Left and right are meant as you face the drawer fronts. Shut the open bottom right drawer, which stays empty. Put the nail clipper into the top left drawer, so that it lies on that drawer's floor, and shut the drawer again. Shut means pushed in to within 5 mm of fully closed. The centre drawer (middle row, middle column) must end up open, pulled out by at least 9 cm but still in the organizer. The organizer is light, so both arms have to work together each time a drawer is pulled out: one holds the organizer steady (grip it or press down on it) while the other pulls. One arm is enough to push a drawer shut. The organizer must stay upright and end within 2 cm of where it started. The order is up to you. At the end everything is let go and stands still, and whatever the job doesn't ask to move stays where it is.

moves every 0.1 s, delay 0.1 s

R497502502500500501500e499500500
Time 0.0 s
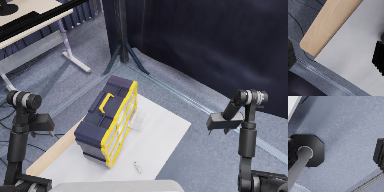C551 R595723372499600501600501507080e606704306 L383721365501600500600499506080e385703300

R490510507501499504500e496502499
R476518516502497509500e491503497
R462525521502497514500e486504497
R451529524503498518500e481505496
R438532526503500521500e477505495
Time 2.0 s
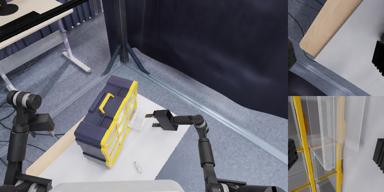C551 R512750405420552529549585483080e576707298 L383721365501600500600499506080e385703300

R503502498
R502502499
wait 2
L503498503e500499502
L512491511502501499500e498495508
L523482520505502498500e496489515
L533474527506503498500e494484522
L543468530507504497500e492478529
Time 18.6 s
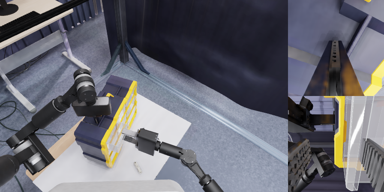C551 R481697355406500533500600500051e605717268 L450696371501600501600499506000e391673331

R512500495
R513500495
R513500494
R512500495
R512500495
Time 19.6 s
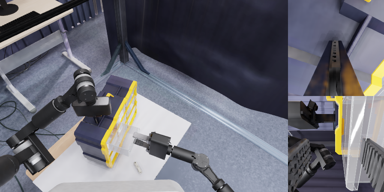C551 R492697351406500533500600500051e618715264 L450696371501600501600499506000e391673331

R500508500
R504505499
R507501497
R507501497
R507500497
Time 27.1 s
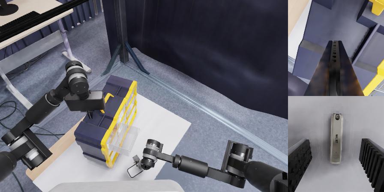C551 R497767344486595528583496555050e593697313 L444690373500600500600500506000e389669333

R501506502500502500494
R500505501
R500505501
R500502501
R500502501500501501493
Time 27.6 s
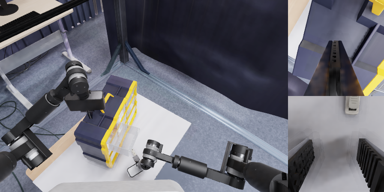C551 R497769345487595528585496553045e592698312 L444690373500600500600500506000e389669333

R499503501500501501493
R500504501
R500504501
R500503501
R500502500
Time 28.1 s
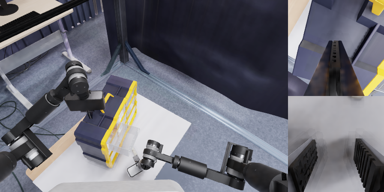C551 R497771345486595528585497552039e592698312 L444690373500600500600500506000e389669333

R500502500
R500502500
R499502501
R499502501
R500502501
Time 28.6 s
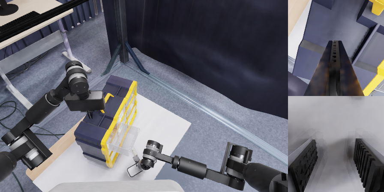C551 R497772345486595528585497552038e592698312 L444690373500600500600500506000e389669333

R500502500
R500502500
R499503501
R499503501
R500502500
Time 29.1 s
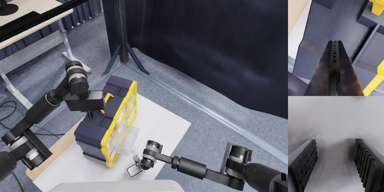C551 R497773346486595528585497552038e592698312 L444690373500600500600500506000e389669333

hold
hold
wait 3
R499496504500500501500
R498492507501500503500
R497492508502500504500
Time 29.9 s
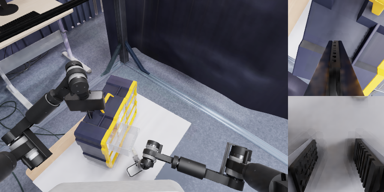C551 R496773347485595529585498552038e592698312 L444690373500600500600500506000e389669333

R498492509502500504500
R499493510501500504500
R499494511501501503500
R499496512501501503500
R498497512501500503500
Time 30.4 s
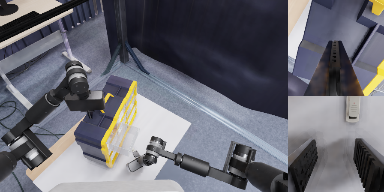C551 R494769351478593531585503552038e595698313 L444690373500600500600500506000e389669333

R499499513502500503500
R498499513502500503500
R499500512501500503504
R499499513501501503500
R500500512501501502500
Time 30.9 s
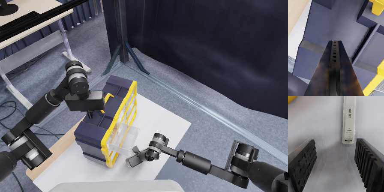C551 R492768359472590533585507552042e597697314 L444690373500600500600500506000e389669333

R498500511501500503500
R499500507
R500500507
R499500508501500502500
R499500508
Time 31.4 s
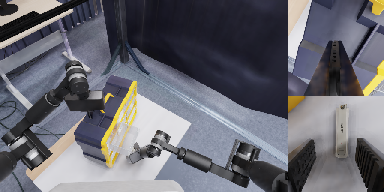C551 R491768363468588535585510552042e597696314 L444690373500600500600500506000e389669333

R499501507500500501500
R499501507
R499501506501501501500
R499501505
R499501502500500501500
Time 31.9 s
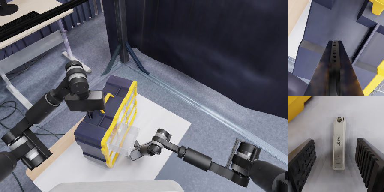C551 R491768366467587535585511552042e597696315 L444690373500600500600500506000e389669333

R499502502
R499503502
R499504501
R498503501
R499503501
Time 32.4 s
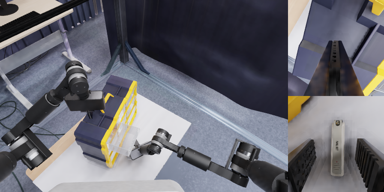C551 R490770367467587536585511552042e596696314 L444690373500600500600500506000e389669333

R499502501
R499502501
R499502501
R499502501500500500494
R499502501500500500494
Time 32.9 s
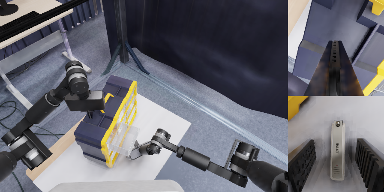C551 R490771368467587535585511552038e595696314 L444690373500600500600500506000e389669333

R499502501
R499502501
R499502501
R499502501
R499502501
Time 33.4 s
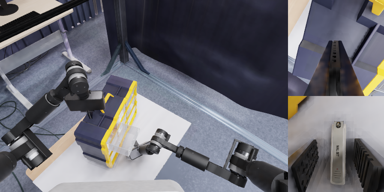C551 R489772368466587535585512552037e595696314 L444690373500600500600500506000e389669333

R499502500
hold
hold
hold
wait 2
R501502501500500500487
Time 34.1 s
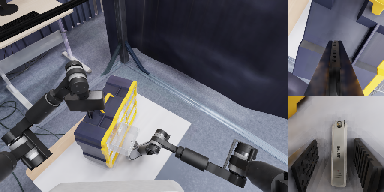C551 R489772368466587535585512552037e594697314 L444690373500600500600500506000e389669333

R502504501500500500487
R501502501500500500471
R501502499500500500475
R501501498500500500485
R501500499499500500485
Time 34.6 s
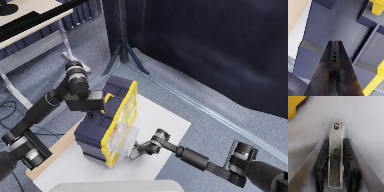C551 R489772369466587536585512552015e595696314 L444690373500600500600500506000e389669333

R501500500499500500485
R502495500
R502490500
R504490502
R506490504
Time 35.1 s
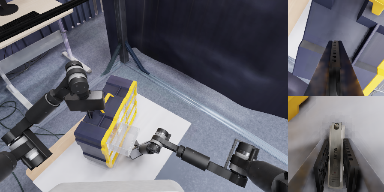C551 R490770368466587535584512552015e596696315 L444690373500600500600500506000e389669333

R508493507
R509495509
R509496509
R509495509
R506497505
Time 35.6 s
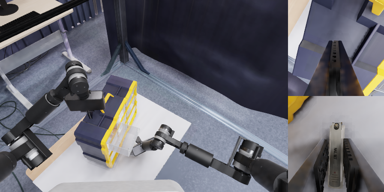C551 R494767372466587535585512552015e599694317 L444690373500600500600500506000e389669333

R505498505
R506497506
R506497506
R506498505
R505498505
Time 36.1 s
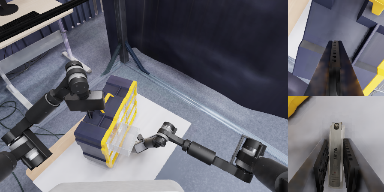C551 R496766375466587535585512552015e601693318 L444690373500600500600500506000e389669333

R505497505
R504498504
R504498504
R504498504
R503499503
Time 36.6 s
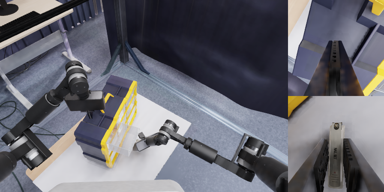C551 R498765377466587535585512552015e602692319 L444690373500600500600500506000e389669333

R503499503
R503499503
R503499503
R502499502
R502499502
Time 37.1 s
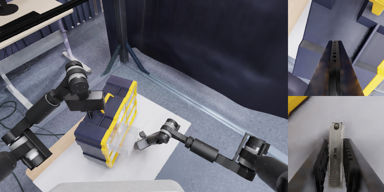C551 R499764378466587535585512552015e603692319 L444690373500600500600500506000e389669333

R502499502
R502499502
R502499502
R502499502
R502499502
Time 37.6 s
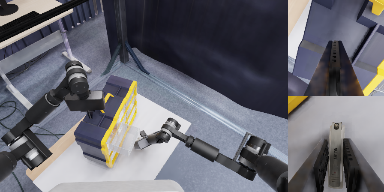C551 R500764379466587535585512552015e604691319 L444690373500600500600500506000e389669333

R502499502
R502499502
R502499502
R502499502
hold
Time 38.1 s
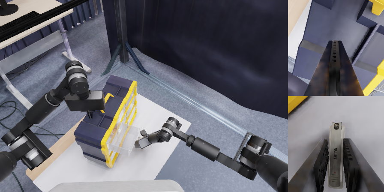C551 R501764379466587535585512552015e604691320 L444690373500600500600500506000e389669333

hold
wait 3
R502498504500501499490e499499501
R505493515500504497490e492497505
R507485528499507495490e483493510
R508476536497510494490e474489515
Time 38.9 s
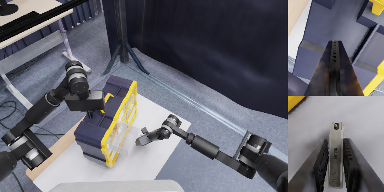C551 R504761386472589536588508547015e600689322 L444690373500600500600500506000e389669333

R510469538495513493490e467485518
R511463536493515492490e462480520
R508458528491516492490e457476520
R504455516488516493490e455472519
R500452503485516494490e454469518
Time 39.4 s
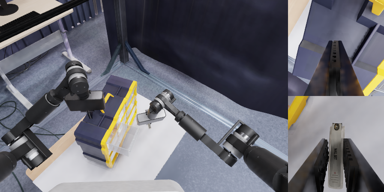C551 R511743401498597525598497520015e581678330 L444690373500600500600500506000e389669333

R497452490483514494490e455467515
R491452479482512495490e457467512
R487453473482510496490e460468509
R486458471483507497490e466471505
R486463472485505498490e472475503
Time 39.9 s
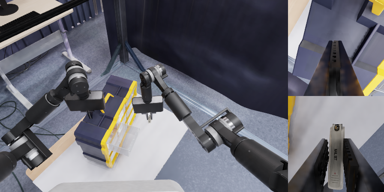C551 R511722391512599494599488502015e562665335 L444690373500600500600500506000e389669333

R488471477489503499490e480481502
R492483487494501499490e489489501
R496493495e495495500
R498498499
hold
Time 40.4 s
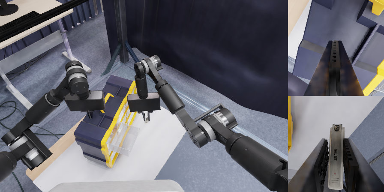C551 R507712383514597480599486500015e554657336 L444690373500600500600500506000e389669333

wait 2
R499499501501501500490e501502500
R497495502504502500490e502502500
R494491504507504500490e504503500
R491486506510506500490e504502500
R488483504512507500490e505503500
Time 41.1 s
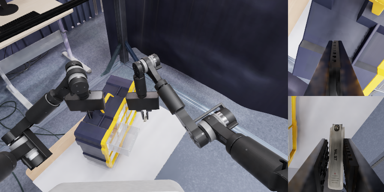C551 R504708385513598488599486492015e555658336 L444690373500600500600500506000e389669333

R485481501514508500490e507503501
R482479498515508501490e508503501
R481479492515507503490e508504501
R479480486515506504490e510505501
R480483480514505504490e510504501
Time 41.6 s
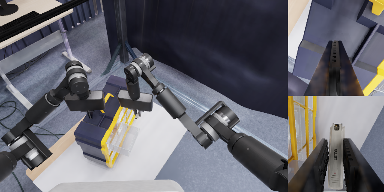C551 R494697381507599512596496474015e559659336 L444690373500600500600500506000e389669333

R481485474512505505490e510504501
R483488469511504506490e510504501
R486493467509502506490e510504501
R489496466507501505490e509503501
R492498468506501504490e507502501
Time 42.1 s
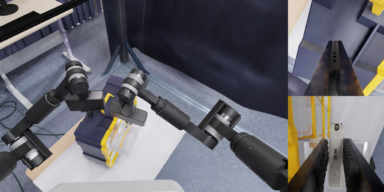C551 R486692364498596529594512467015e564661337 L444690373500600500600500506000e389669333

R494499472504500504490e506502501
R497500478503500503490e505502500
R499501488e503501500
R500500495e501500500
hold
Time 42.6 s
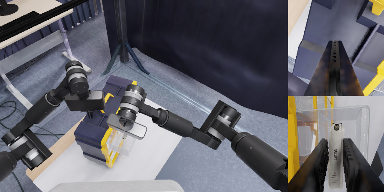C551 R485692354494594533593518468015e566662337 L444690373500600500600500506000e389669333

hold
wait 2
R499506500
R498511501
R498513500
R499513500
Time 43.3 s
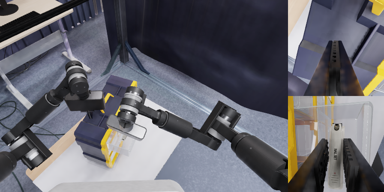C551 R484695354493594534593518468015e566663336 L444690373500600500600500506000e389669333

R498513500
R498513500
R498513500e504500501
R498513501e505500501
R500513502
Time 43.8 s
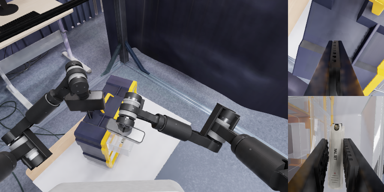C551 R483701355493594533593518468015e567665336 L444690373500600500600500506000e389669333

R499513500
R498513500
R498513501
R498513500
R499513500
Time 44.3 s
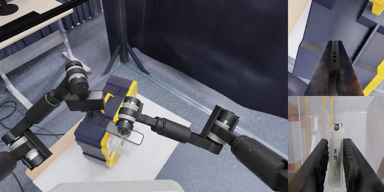C551 R482707355493594533593518467015e568667335 L444690373500600500600500506000e389669333

R498513500
R498513500
R499510500e503499501
R499506500e503497502
R500504501
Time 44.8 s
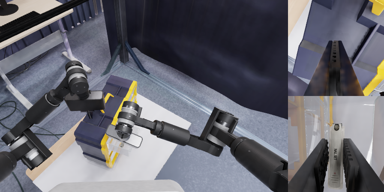C551 R481713355493594533593518468015e568669334 L444690373500600500600500506000e389669333

R500505500
R500504500500500500514
R500502500500500500510
hold
hold
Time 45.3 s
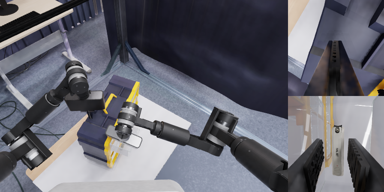C551 R481714355493594533593518468024e568669334 L444690373500600500600500506000e389669333

hold
hold
R501496500
R502491499
R502489500
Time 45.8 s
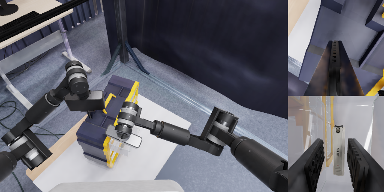C551 R481713355493594534593518468024e568669334 L444690373500600500600500506000e389669333

R502489500
R502488500
R502488500
R501488500
R501488500
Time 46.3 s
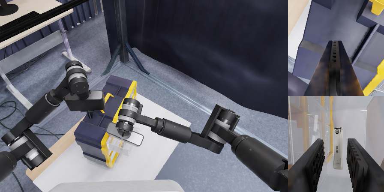C551 R482708355494594534593518468024e568666335 L444690373500600500600500506000e389669333

R502488500
R502488499e502489506
R501488499e501488506
R502488501
R502488501
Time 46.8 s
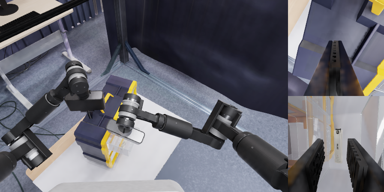C551 R483701355494594534593518468024e568662338 L444690373500600500600500506000e389669333

R501488500
R501493500
R500498500
hold
hold
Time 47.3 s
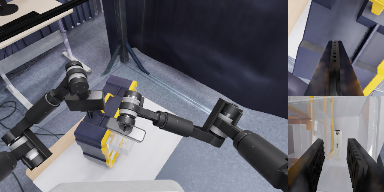C551 R484698355493594534593518468024e569661339 L444690373500600500600500506000e389669333

R504500498497499503496
R509499495495498506500
R512500496495499507493
R513501496494499507494
R513501496494498506493
R513500496495498506494
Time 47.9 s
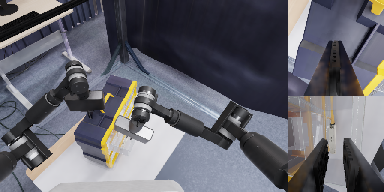C551 R489698352482596523592525469012e579666338 L444690373500600500600500506000e389669333

R512501496495499506495
R512502496495499507500
R512504496496499507492
R512506496497499506494e528508496
R511508496498499506500e527506495
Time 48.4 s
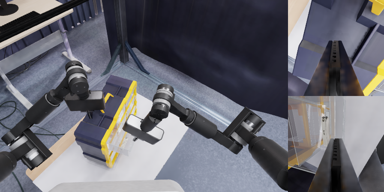C551 R494698349470594515589533469000e590671336 L444690373500600500600500506000e389669333

R511510498499500505500
R509512498500500504500
R508512498501500504500
R507512498501500504500
R507512498502500504500e523504493
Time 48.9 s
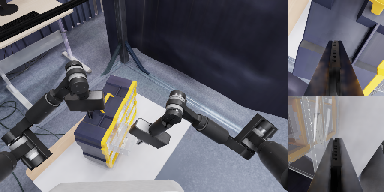C551 R497703348461591513586541470000e602676333 L444690373500600500600500506000e389669333

R503512499502501505500e522503493
R501513501502501505500
R495510502502500505500
R492507502501500504500
R490505503501500504500e504499500
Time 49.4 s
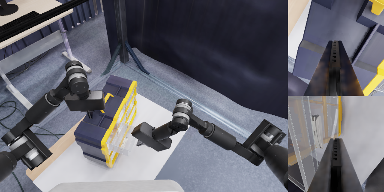C551 R496708349451586517581552471000e610680329 L444690373500600500600500506000e389669333

R489504504502500504500e504497501
R490503505502500505500
R488502504502500506500
R493502503502500504500
R492501503502500505500
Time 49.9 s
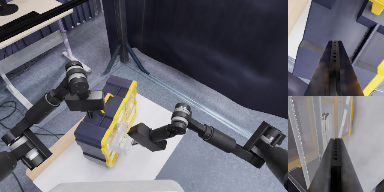C551 R490709350443580520576560474000e611681327 L444690373500600500600500506000e389669333

R488501505502500507500e505501498
R492502503501500505500e505497501
R493502504502500504500
R489501505503500506500
R492502502502500504500
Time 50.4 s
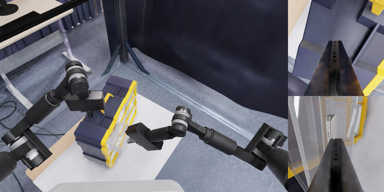C551 R485709353435573523569569476000e613683326 L444690373500600500600500506000e389669333

R492502502501500504500
R488501504502500506500e502502497
R491502503502500505500e503499500
R492502503502500505500
R489502505502500506500
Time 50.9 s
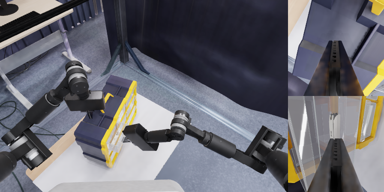C551 R479709355428564525561577479000e614685323 L444690373500600500600500506000e389669333

R492503503501500504500
R492502502501500504500
R488500504503500507500
R491501503502500505500
R492503503501500503500e498500501
